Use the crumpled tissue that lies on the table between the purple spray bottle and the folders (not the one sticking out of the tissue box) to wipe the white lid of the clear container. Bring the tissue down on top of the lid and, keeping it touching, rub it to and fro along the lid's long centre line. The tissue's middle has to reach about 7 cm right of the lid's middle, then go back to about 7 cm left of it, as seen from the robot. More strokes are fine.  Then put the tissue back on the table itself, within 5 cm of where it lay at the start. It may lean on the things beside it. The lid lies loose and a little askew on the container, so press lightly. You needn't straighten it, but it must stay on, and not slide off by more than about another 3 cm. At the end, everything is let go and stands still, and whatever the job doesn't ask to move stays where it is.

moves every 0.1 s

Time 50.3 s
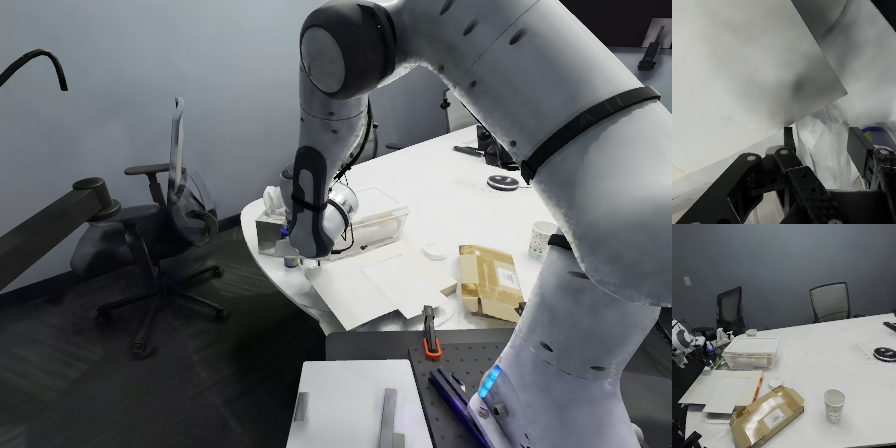C531 R481651450503595531401500511046e513502371

R499472491
R499464489
R500454488499499499515
R501447488499499498515
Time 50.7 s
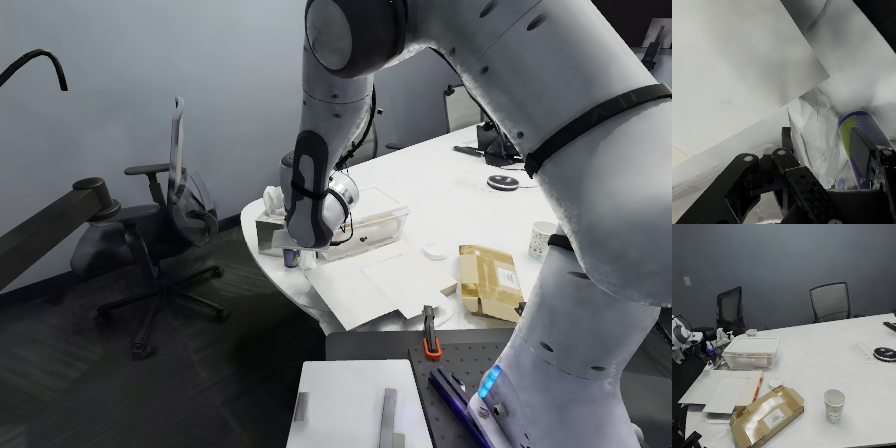C531 R479642449501595532401497512054e516495368

R504439490499499497530
R506434491499498496521
R507439491498498496528
R507446491498497496522
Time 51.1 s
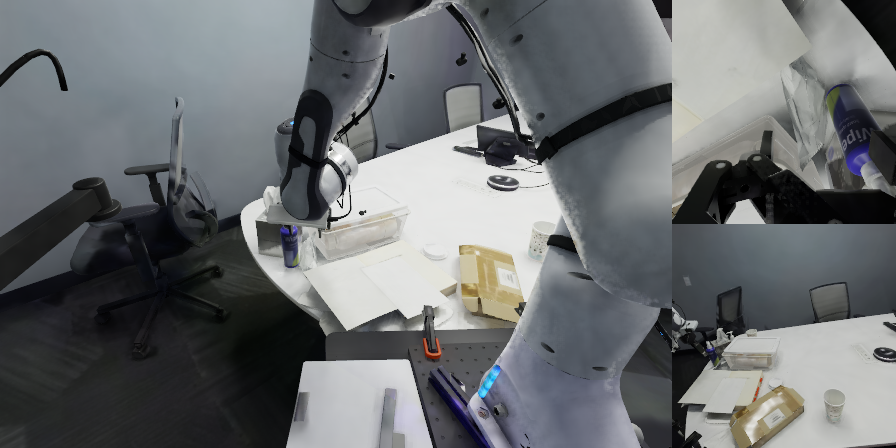C531 R479625449501595531401497513080e521484363

R507464491499497496513
R507480492499497496500
R507492493499497496500
R506498495499497496500
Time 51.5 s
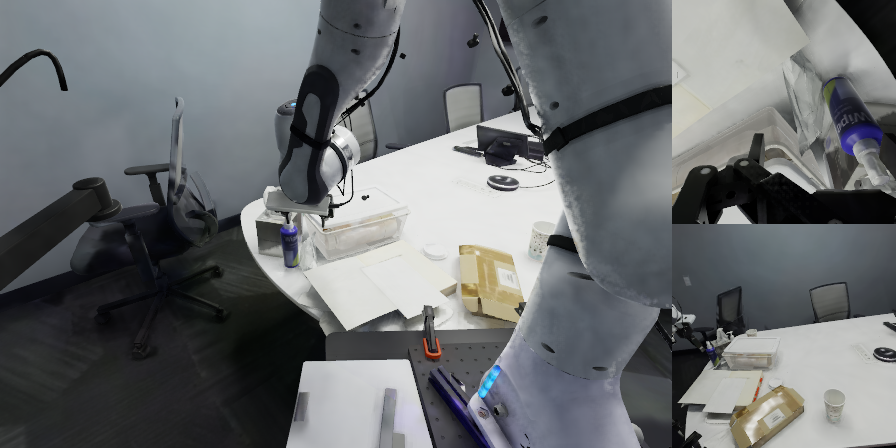C531 R480619447501595531401497513089e525478361

R505499497500497496500
R503497498500497496500
R502497499500498496500
R501496500
